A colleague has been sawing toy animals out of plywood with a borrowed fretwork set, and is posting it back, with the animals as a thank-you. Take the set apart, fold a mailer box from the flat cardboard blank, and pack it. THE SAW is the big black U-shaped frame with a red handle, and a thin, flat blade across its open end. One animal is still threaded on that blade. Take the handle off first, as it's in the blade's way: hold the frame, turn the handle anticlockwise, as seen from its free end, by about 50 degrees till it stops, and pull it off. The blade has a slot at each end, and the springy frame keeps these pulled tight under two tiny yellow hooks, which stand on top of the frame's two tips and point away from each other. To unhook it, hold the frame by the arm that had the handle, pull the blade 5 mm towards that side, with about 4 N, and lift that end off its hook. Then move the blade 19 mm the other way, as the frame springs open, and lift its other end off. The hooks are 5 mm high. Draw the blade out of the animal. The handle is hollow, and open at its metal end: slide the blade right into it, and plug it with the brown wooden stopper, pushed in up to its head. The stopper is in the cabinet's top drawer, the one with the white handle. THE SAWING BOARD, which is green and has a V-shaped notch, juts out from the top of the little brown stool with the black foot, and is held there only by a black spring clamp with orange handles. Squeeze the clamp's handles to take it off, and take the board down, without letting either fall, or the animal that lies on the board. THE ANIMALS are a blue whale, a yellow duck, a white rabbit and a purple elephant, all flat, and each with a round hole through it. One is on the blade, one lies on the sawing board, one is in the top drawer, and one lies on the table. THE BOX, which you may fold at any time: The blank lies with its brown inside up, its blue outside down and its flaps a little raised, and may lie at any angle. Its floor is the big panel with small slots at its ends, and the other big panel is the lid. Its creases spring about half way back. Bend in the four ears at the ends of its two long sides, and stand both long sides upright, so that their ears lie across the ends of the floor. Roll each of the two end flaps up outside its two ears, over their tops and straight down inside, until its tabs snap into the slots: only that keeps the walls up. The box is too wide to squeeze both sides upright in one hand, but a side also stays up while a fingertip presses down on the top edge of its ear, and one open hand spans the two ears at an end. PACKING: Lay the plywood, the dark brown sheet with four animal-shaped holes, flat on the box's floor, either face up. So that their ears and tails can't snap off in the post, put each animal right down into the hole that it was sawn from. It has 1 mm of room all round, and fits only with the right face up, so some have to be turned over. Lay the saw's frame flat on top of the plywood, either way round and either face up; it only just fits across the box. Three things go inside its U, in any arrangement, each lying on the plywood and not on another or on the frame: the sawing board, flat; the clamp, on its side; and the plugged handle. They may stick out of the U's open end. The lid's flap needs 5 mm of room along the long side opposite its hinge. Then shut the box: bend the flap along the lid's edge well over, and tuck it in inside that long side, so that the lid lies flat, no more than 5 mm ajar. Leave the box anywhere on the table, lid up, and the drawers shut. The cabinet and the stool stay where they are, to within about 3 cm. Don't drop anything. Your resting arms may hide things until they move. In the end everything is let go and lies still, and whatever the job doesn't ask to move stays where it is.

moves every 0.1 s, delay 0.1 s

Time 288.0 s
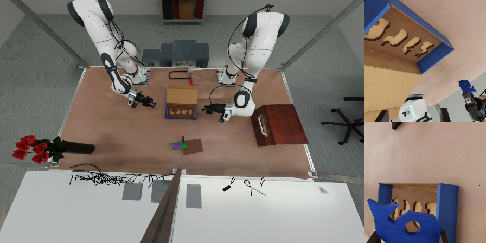C572 R435728359581554477443582495062e370597442 L540710344417549526450456426055e613605420

R547492481488494488490 L478495496507490518500
R546492481488494489490 L479494495507490517500
R547492481488494489490 L479495495507490517500
R548492480488495488490 L480495495507489517500
